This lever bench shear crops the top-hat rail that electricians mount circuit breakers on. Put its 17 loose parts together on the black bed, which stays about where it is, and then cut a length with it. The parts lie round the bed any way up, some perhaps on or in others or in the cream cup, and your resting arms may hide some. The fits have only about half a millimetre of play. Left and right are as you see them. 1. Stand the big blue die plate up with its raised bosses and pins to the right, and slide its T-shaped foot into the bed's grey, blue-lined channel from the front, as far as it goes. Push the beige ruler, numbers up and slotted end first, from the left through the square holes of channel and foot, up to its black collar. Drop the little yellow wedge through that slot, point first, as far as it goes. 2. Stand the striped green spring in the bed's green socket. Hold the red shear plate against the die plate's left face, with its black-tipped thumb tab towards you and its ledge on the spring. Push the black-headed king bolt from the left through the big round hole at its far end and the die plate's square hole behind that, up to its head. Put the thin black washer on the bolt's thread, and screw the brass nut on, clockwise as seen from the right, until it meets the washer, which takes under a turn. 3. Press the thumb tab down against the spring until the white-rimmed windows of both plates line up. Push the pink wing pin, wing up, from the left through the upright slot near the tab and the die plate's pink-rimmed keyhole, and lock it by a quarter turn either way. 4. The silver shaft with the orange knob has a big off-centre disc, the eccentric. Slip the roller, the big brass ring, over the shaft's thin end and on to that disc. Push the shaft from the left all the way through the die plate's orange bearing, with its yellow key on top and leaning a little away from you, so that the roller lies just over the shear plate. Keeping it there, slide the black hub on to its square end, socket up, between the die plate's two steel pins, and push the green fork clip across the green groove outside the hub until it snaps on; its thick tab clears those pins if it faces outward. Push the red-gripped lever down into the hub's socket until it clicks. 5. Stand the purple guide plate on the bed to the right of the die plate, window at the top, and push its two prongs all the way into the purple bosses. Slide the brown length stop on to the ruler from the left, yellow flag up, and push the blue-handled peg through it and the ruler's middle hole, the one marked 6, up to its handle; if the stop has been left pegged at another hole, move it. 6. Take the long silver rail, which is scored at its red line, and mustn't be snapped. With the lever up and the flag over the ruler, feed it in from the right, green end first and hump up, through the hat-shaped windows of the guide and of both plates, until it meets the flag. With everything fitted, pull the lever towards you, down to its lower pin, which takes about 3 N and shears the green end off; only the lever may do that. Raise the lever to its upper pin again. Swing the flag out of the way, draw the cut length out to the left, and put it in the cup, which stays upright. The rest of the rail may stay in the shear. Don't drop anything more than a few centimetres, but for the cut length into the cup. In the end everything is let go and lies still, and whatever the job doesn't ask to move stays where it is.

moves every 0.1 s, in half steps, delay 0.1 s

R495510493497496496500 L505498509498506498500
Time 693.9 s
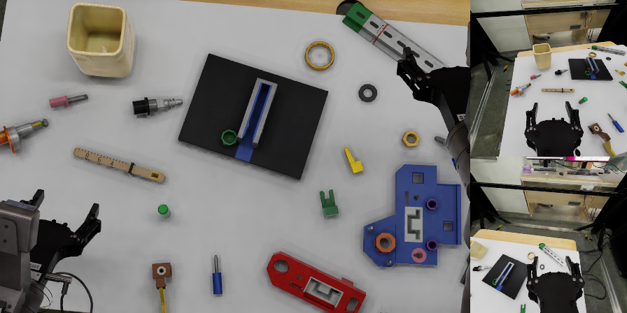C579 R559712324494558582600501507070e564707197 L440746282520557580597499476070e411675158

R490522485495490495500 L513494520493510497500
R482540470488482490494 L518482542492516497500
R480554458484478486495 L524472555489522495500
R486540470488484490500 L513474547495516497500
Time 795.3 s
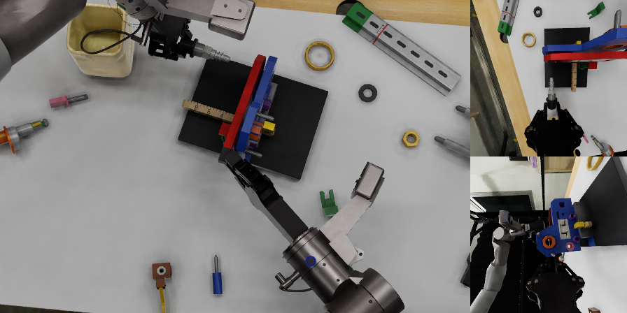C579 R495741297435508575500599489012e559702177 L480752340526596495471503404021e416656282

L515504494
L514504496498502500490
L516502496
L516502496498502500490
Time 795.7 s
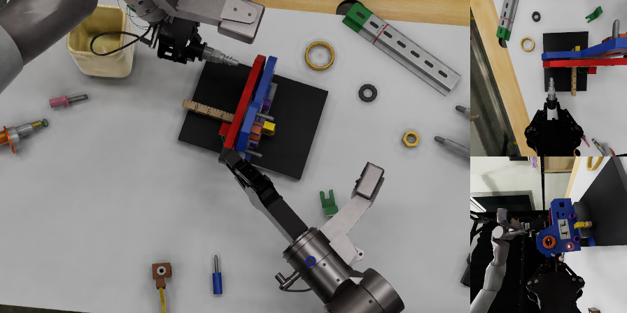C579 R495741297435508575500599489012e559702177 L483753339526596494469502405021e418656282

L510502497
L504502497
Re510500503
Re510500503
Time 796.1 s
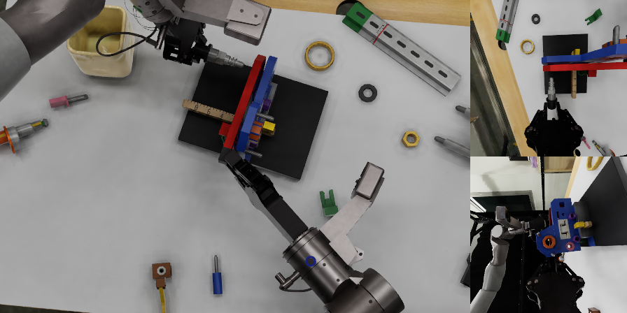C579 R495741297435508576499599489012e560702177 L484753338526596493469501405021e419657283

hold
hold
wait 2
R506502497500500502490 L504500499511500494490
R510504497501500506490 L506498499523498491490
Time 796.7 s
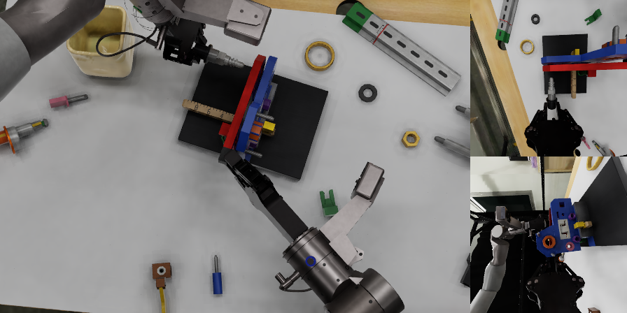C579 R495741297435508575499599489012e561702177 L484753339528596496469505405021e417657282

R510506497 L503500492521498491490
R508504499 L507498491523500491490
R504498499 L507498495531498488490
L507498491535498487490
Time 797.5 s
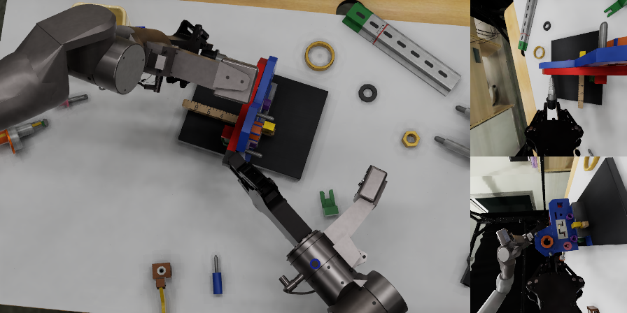C579 R496742296434506575497599489012e561702177 L486753337540587529474541412021e400660274

L498496502
L500496502
L500496502
L501496504
L501496504
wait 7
R500502502 L504500497
L510500497
L514500496500502500490
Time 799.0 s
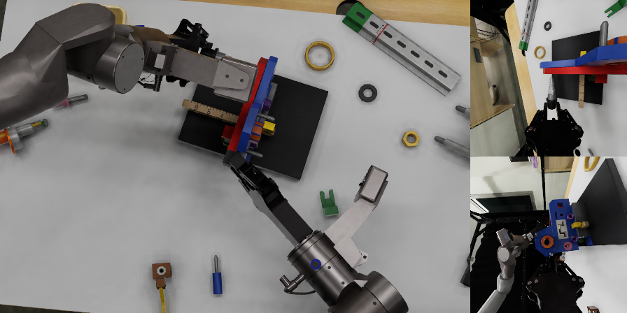C579 R496742297434506575497599490012e561702177 L486753337540587529475541412021e400660274

L517500493
L515500494498504502490
L513500494
L514500496
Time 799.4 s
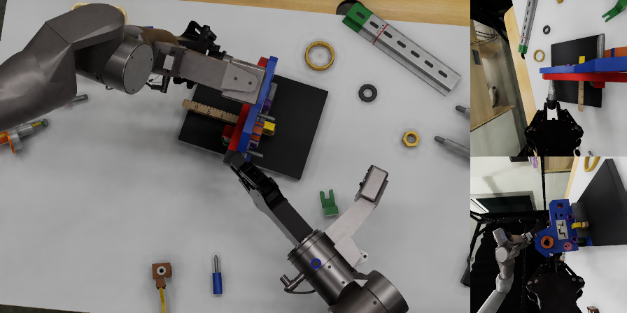C579 R496742297435506575497599490012e561702177 L490752336540587528473540413021e402660275

L511504494
L513504494
L513502494
L515502492
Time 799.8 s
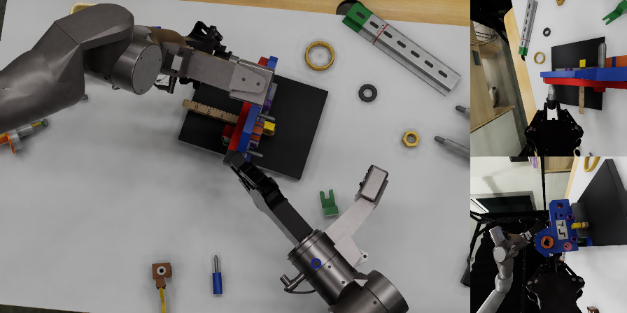C579 R496742297435506575497599490012e561702177 L491752336539588528473540413021e403660275

L515502492
L517502492
L519500491
L517500492
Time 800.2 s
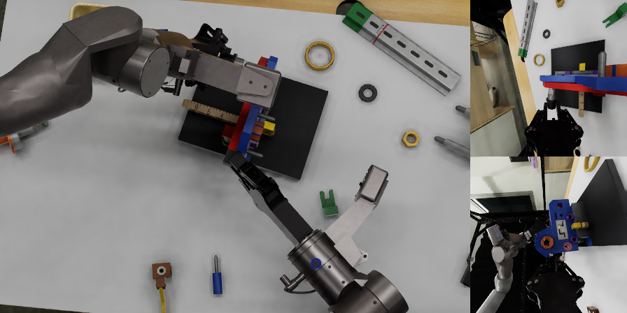C579 R496742297435506575497599490012e561702177 L494752335539588528472540413021e404661276

L513500494
L515500494
L517500492
L517498492
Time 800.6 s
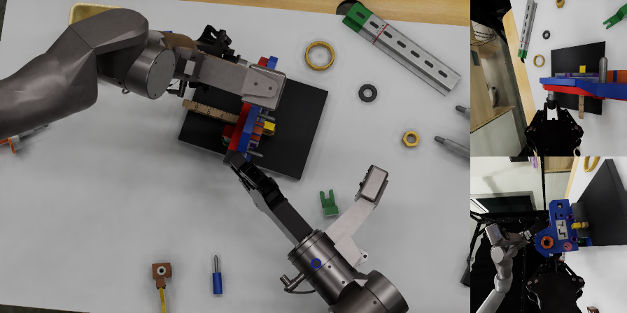C579 R496742297435506575497599490012e561702177 L494753335538588528473540412021e405661276

L519498491
L525498488
L526498486
L523498489
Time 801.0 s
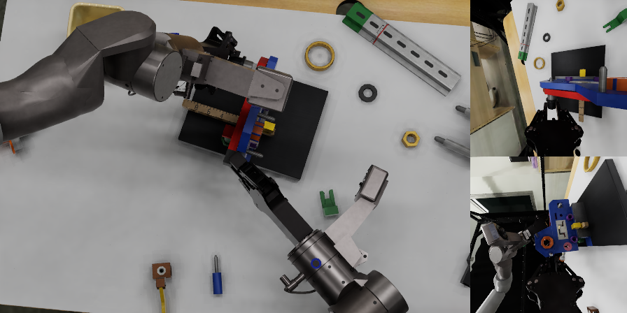C579 R496742297435506575497599490012e561702177 L497753334539588528472540413021e407662277

L517498492
L517498492
L519498491
L519498491
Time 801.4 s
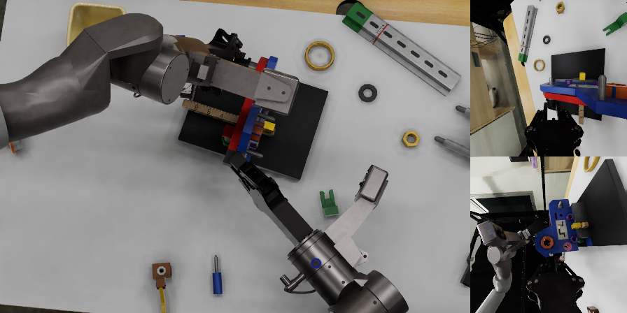C579 R496742297435506575497599490012e561702177 L498753334538588528473540413021e408662277

L519498491
L519498491
L521498491
L500500500500500500490
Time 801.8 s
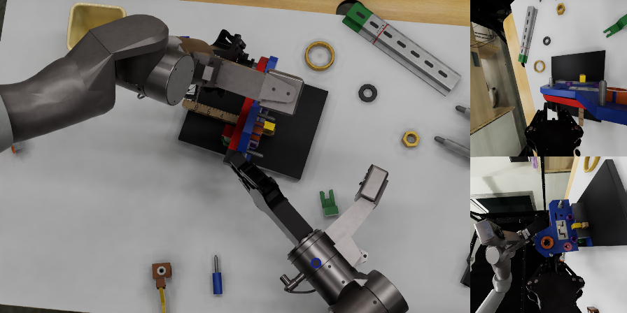C579 R496742297435506575497599490012e561702177 L499753333538588528473540412021e408662277

L500500500
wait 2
L504500497
L508500497
L512500496
L514500496
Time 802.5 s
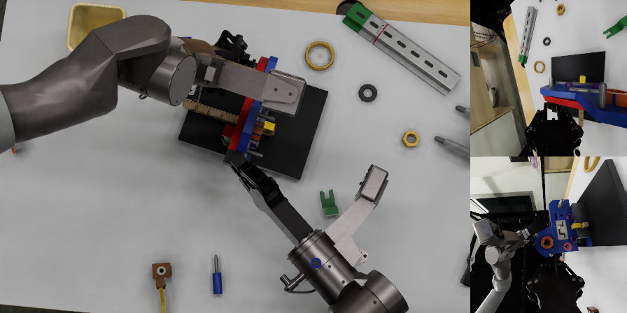C579 R496742297435506575497599490012e561702177 L500753333537588528473540412021e409662277

L500500500
L500500500
hold
hold
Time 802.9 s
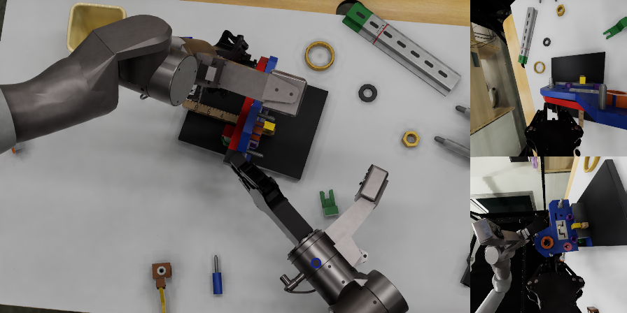C579 R496742297435506575497599490012e561702177 L500753333538588528473540412021e409662277

hold
L499498496
L497496494
L497496494
hold
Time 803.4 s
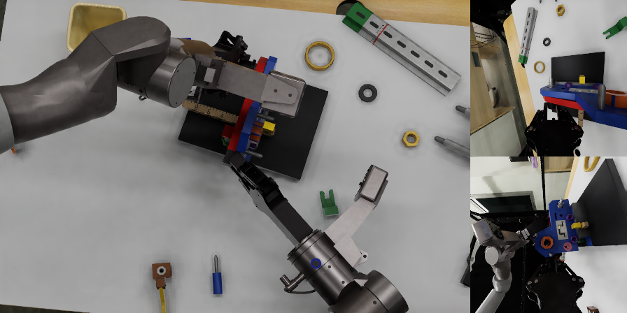C579 R496742297434506575497599490012e561702177 L500752333538588529473540413021e408662277

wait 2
L504500497
L507500495
L509500495
L511500494
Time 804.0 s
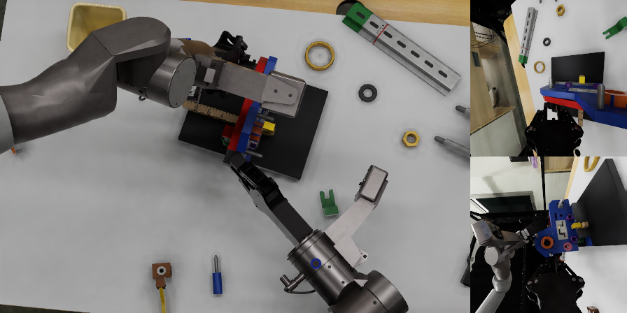C579 R496742297435506575497599490012e561702177 L500752333538588529473540412021e409662277

L513500494
L513500494
L509498495
L509498495
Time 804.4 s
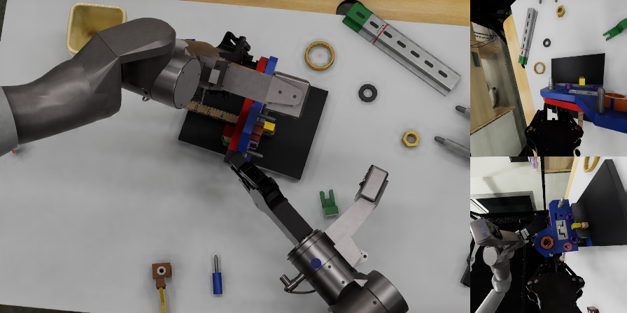C579 R496742297435506575497599490012e561702177 L501752333537588529473540412021e409662277

L509498495
L507498495
L507498495
L509498495
L509498495
L509498495
L511498494
L513498492
L513498492
L500500500500500500490
hold
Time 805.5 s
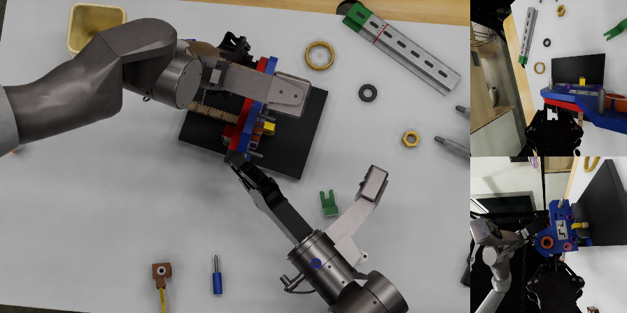C579 R496742297435506575497599490012e561702177 L501752333537588529473540412021e409662277

L500498498
hold
R502498500 L502500498500500500514
L502500498500500500511
R502498500500502500514 L497490494500500500509
R502498500500502500511 L493482493
R509498491500500500508 L487468492
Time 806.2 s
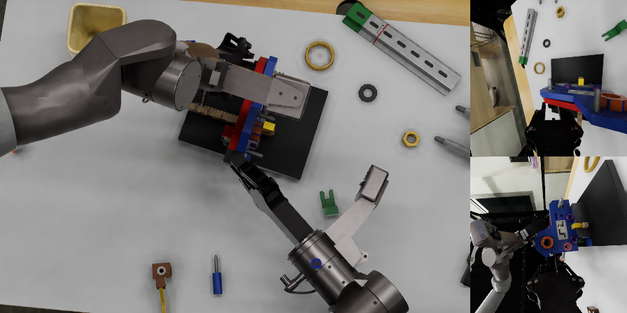C579 R496742297435506576497599489021e562702177 L500751332537588529473540413031e408661277

R514498484 L482460488
R523500475 L487472492489492492500
R527498466 L493488495478482485500
R530504469494500487500 L492498501473478484496
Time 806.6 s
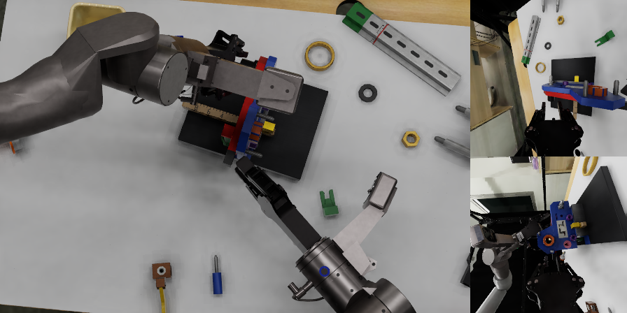C579 R500741293435506576497599490021e564700173 L498745330541588524481534408031e404660276

R529506476490500471500 L490502501473478482500
R531500488489498465500 L489504506473478482492
R534500495489498465500 L487506506473478484493
R539502506491498465505 L489508508473478484491
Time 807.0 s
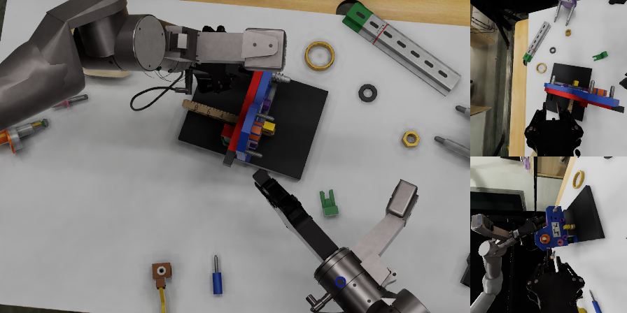C579 R507742290438527574520596481021e569697169 L497745330549586514499517401023e402663274

R542504512491498465505 L489510508473478482494
R546506522491498465505 L487514508473476482491
R547504530491498465500e503512524 L487514508473476484493
R550506535491498465500e501518532 L487516508473478484492
